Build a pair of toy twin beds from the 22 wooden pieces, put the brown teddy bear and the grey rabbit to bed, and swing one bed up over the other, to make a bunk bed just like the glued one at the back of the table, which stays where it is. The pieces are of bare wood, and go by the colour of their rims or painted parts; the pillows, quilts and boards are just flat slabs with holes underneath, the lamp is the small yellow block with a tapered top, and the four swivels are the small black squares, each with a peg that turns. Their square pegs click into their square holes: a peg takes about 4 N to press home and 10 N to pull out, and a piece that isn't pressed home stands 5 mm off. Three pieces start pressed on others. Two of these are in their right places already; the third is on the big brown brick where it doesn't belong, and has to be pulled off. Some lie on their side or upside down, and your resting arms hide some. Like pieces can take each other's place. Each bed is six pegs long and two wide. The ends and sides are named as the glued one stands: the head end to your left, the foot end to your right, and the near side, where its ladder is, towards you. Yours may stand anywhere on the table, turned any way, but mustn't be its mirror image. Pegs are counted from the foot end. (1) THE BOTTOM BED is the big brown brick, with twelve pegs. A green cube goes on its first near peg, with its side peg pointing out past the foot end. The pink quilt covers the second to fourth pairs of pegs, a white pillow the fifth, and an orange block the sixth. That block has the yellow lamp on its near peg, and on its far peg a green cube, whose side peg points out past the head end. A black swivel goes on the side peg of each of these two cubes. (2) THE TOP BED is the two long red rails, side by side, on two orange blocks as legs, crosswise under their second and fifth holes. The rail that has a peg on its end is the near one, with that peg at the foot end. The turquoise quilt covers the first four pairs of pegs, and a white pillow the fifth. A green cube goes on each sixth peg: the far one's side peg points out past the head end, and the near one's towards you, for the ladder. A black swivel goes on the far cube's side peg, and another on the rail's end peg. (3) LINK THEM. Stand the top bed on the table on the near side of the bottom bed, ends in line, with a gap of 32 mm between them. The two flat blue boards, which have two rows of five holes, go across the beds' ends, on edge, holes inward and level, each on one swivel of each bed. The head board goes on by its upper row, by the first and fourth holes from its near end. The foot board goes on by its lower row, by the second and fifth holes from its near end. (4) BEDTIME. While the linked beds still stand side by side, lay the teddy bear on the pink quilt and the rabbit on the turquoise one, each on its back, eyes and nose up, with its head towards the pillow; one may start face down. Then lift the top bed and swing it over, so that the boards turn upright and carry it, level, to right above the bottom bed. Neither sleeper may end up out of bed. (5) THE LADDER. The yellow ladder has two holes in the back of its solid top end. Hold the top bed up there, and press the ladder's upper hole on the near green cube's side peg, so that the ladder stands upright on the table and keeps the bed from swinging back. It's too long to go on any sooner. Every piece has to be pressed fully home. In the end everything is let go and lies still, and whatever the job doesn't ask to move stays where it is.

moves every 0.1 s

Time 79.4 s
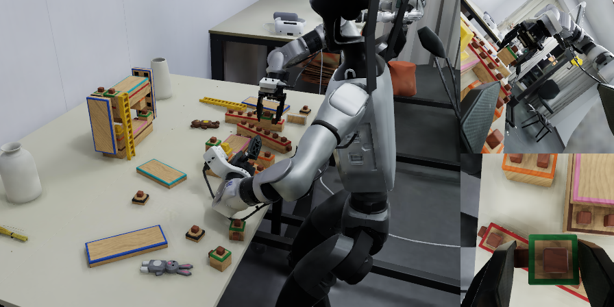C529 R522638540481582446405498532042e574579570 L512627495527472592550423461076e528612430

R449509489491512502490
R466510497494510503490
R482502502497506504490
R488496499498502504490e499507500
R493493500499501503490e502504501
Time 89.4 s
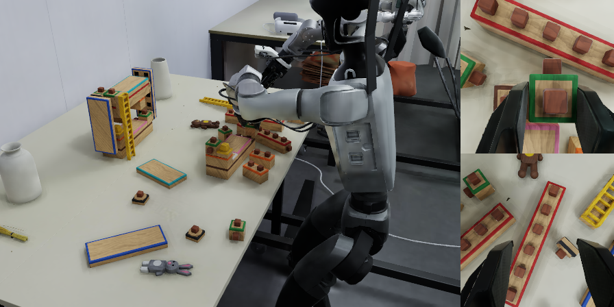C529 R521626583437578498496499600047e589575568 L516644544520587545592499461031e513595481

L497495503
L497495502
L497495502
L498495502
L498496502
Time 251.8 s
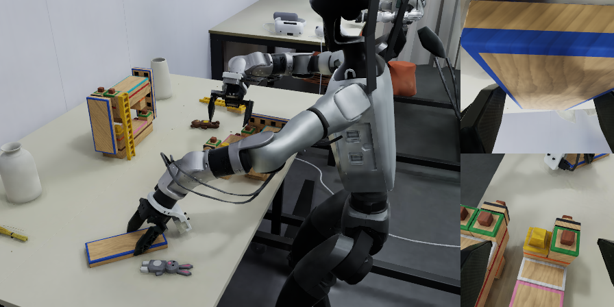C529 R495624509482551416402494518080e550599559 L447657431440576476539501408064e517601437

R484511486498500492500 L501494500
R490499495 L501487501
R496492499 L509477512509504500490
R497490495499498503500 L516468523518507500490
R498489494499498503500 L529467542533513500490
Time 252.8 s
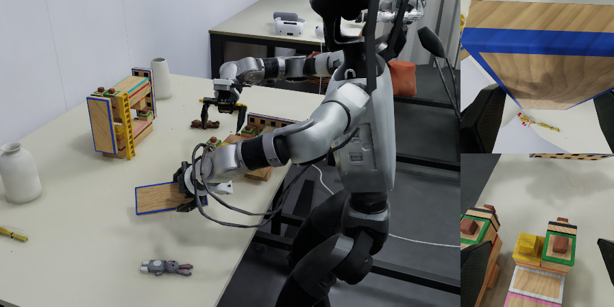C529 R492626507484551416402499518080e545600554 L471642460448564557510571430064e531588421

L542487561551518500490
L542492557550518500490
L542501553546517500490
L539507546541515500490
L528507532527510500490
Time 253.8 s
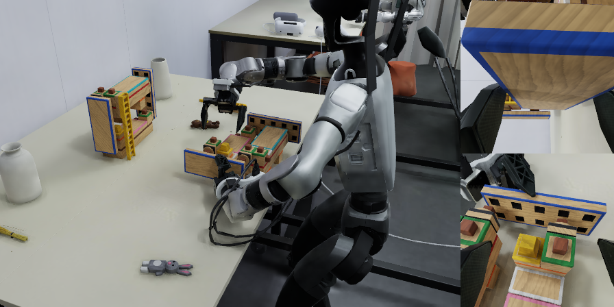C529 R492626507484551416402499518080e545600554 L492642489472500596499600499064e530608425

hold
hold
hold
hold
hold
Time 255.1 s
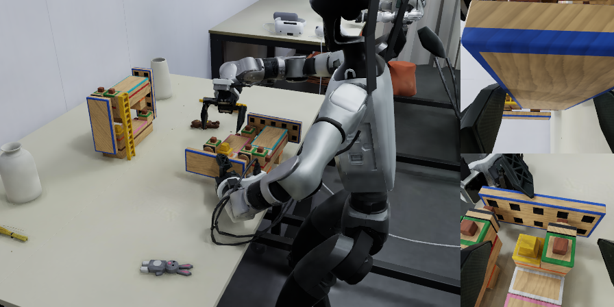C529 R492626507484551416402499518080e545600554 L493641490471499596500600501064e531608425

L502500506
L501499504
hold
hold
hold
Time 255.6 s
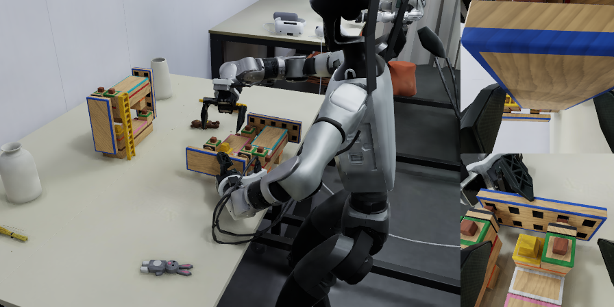C529 R492626507484551415402499518080e545600554 L493641492471499596500600501064e531608425

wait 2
L500501500
L501501501
hold
L501500502
L502500503
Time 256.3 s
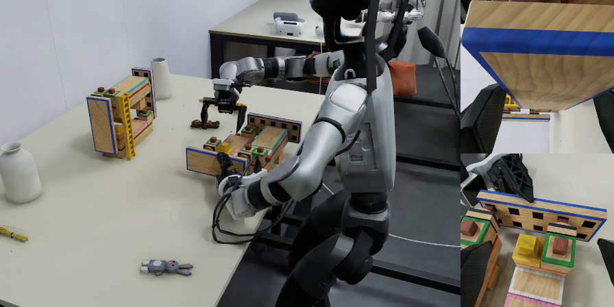C529 R492626507484551415402499518080e545600554 L493641492471500596500600500064e531608425

L502500504
L502500504
L501500503
hold
hold
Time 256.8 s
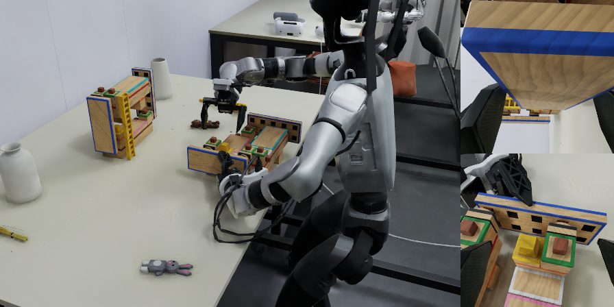C529 R492626507484551415402499518080e546600555 L494641493471500596500600501064e531609425

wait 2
R507496513499501500500
R514492526
R527489548497503500500
R536488559496503501500
R542490566495505502500
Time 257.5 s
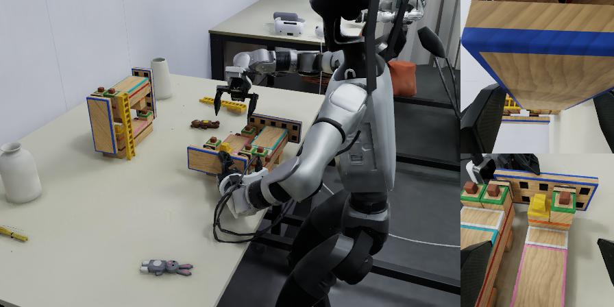C529 R501623526479549416403500524080e557599564 L494641493471500596500600501064e531609425

R543491562494504503500
R543499563494506504469
R542506562493507505469
R537523547493508504481
R530533535494509504500
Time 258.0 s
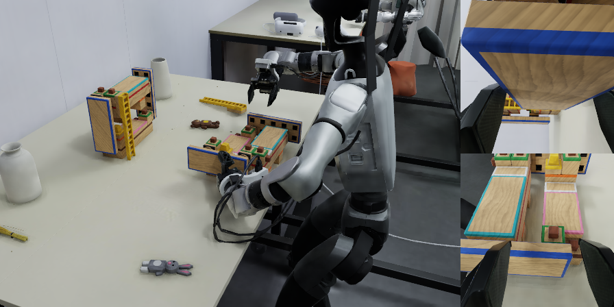C529 R520628551469539413406500534050e574601569 L494641493471500596500600501064e531609425

R519537516495508504500
R511536504497507503500
R506522500499504501500
R504511501
R504505502
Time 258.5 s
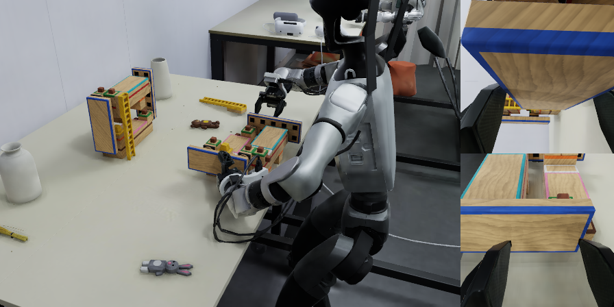C529 R523637552462534414408498539050e577608567 L494641493471500596500600501064e531609425

R504505502
R504505502
R505505501
R504504501
R503503501
R501501501
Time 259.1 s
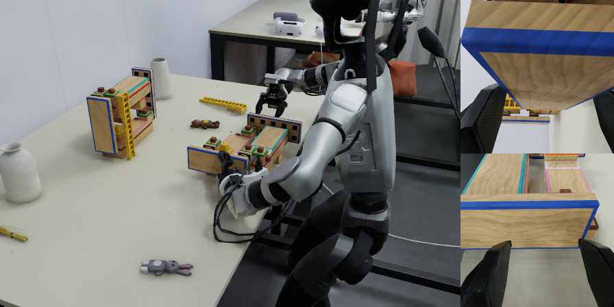C529 R524638553462534414408499540050e577608567 L494641493471500596500600501064e531609425

hold
hold
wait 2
R499500498
R498500496
R496500493
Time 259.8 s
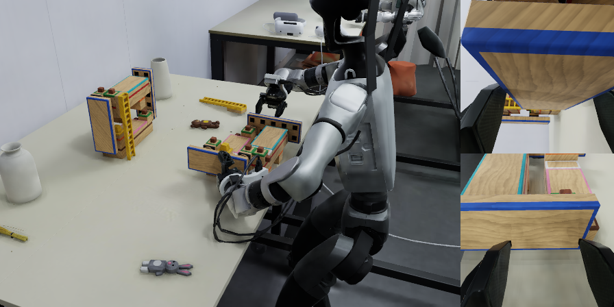C529 R524638552462535414408499540050e577608567 L494641493471499596500600501064e531609425

R495501490
R496501491
R497501492
R497499492499499501500 L506500507501502499490
R497497490498498502500 L513499514502505498490
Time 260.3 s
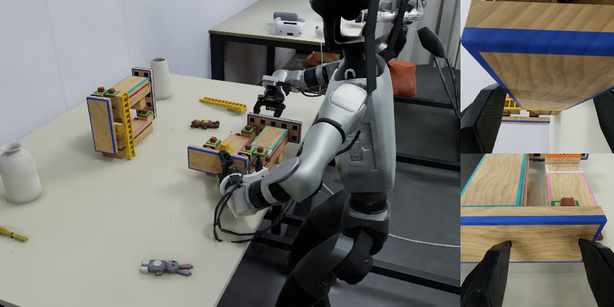C529 R522638548463535414408499539050e578608568 L494641494471499596500600501064e531609425

R497497489497497502500e497498501 L516499516503506497490
R497496487496496503500e495498500 L520499517503509496490
R497496488496497503500 L519499514503508497490
R497496488495498503500 L518499512502508497490
R497496489496497503500 L517499511502508497490
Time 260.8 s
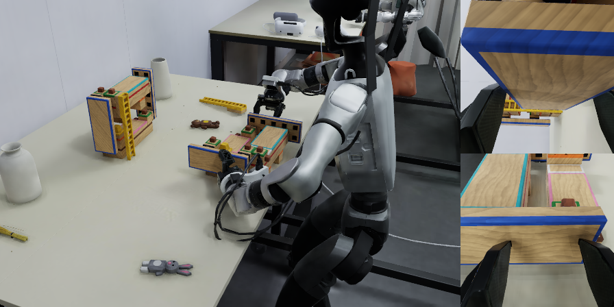C529 R522638548463535414408498539050e577606568 L494641495471499596500600502064e531609426

R497496489496497503500 L517499511502508497490
R496496490496498503500 L516498510503507497490
R494496492495500503500 L514498510503506497490
R494496491495500503500 L514498510503506497490
R494496491496500503500 L514498510503506497490
R495496491496499503500 L514498510503506497490
R495496491496499503500 L514498510502506497490
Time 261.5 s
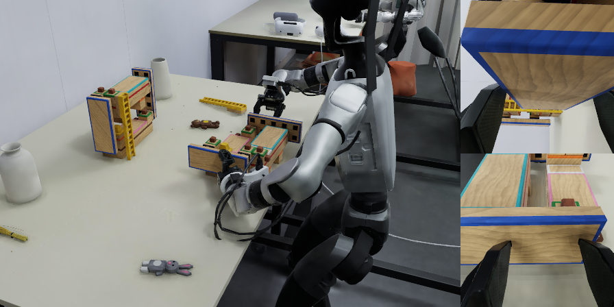C529 R522638548463535414408498539050e578606568 L494641495471499596500600502064e531609426

R497498495497500502500 L509499506501504498490
R498499499499501500500 L505500502500502499490
R499500501 L503500500500501499490
R500501502500501499500 L500500499499500500490
L500500499500500500514
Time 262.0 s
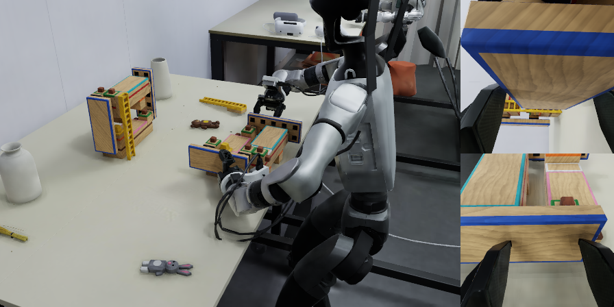C529 R522639549462536414408499540050e578606568 L494641495471499596501600501064e531609425

L500500499500500500511
L500500499500500500509
hold
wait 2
R501499504
R503498507
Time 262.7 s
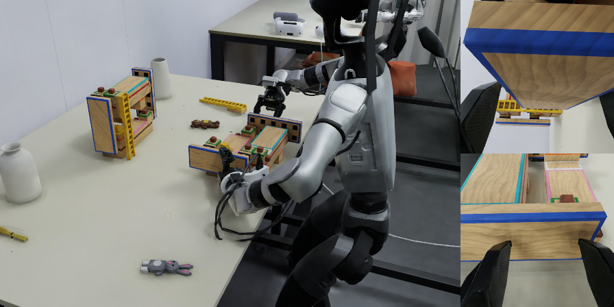C529 R523639550462536415409500540050e578606568 L494641495471499596501600502074e531609425

R505494512 L503501491
R505489514 L505501483
R505488513 L507501478
R503489510 L508500478
R502493505 L505500486
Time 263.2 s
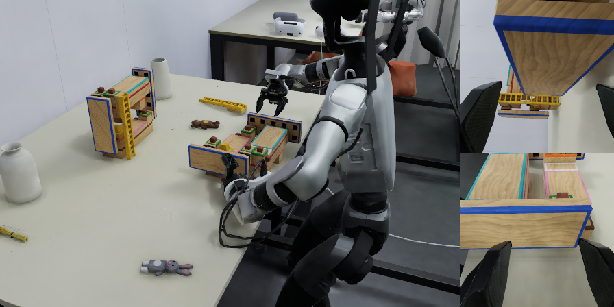C529 R525636554462536415408499540050e578605569 L496641488470499595501600502074e533607423

R500496502 L503500493
L501501499
hold
L501502499
hold
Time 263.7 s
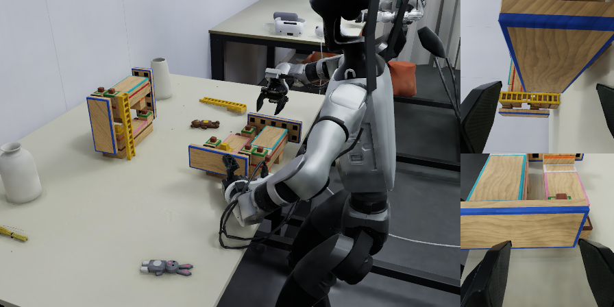C529 R525635555462536415409499541050e578604569 L497641487471499596501600502074e533606422

hold
hold
hold
hold
R504498499499504496500 L495498490500499491500
R507495497498509492500 L490495480499497483500
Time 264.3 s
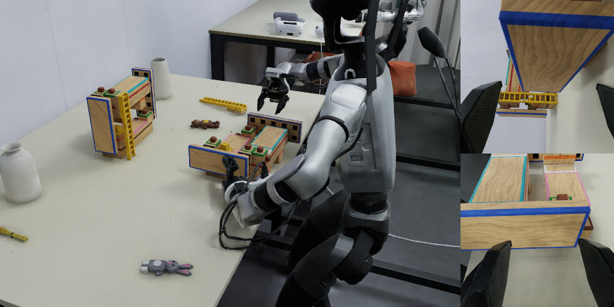C529 R526634555461537416410502543050e580601569 L496641485471501596506600501074e533605422

R512490492495518484500 L484490470500494468500
R514485488493523479500 L482486467500492458500
R517482483491527475532 L485485473501492456500
R516479483490530475532 L489484479502493460500
R514483483490526479520 L492486487502493465500
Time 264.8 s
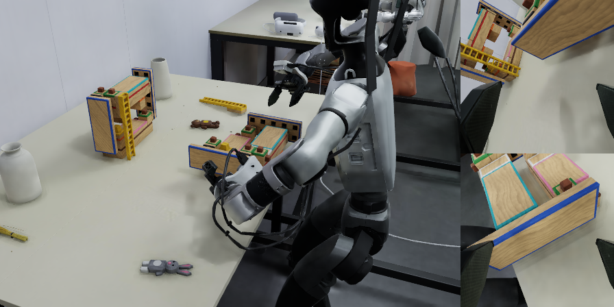C529 R535628553446550432438532572079e592579568 L491637473469522592558581500074e531596421

R509485487491521485500 L493486489501493468500
R504494493494513492500 L494487493501492466500
R502499498497507496500 L497487497501492462500
R501503501498503499500 L498487502500490456500
R502503502 L500486506500490452500
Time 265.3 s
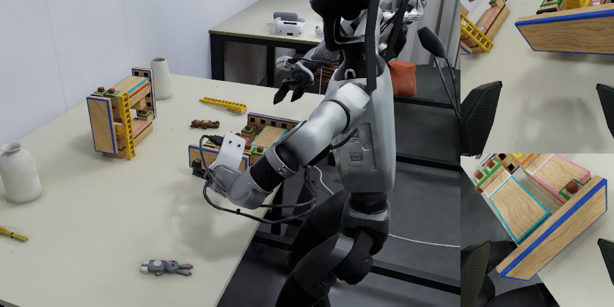C529 R536625549442550436452542577080e591568564 L489632471476539589591540507074e532587420

R502503503 L505487514500490450500
R502504503 L508488519500491451500
R501503502 L511487526500492454508
R501502501 L513487530500492456509
Re506504501 L514488531500494464505
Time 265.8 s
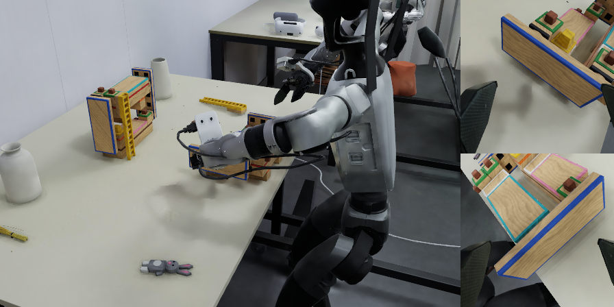C529 R536625550441550437453542578080e592568564 L492627481495551586595475520081e532582421

Re506504501 L515491530500496470500
R503503499 L509493519500497483500
R505506500500500496500 L503494510501499493500
L500495504
L498494504
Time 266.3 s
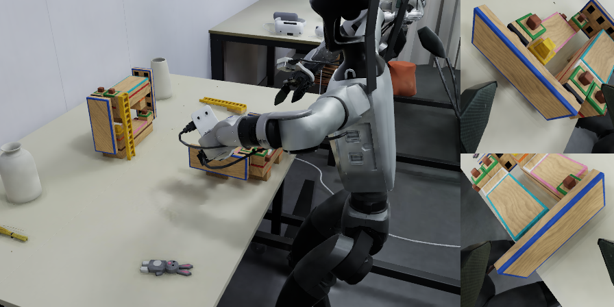C529 R537626550442551437453542578080e593569564 L496626486502552585587457524081e529583423

L498494504
L498494504
L498495503
L499497502
hold
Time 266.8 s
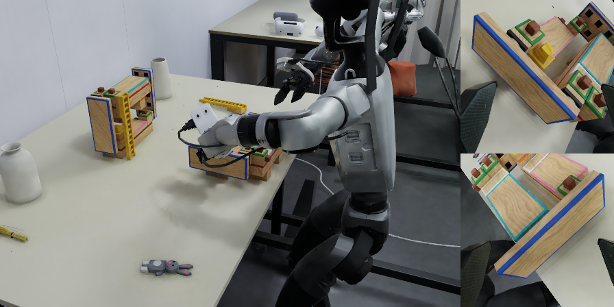C529 R537626550442551437453542578080e593570565 L495625487502551586587457523081e529583423

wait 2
R488497506503503501500
R476494511505507501500
R455495521510513501500
R441498528513518501500
R434505533516520500490
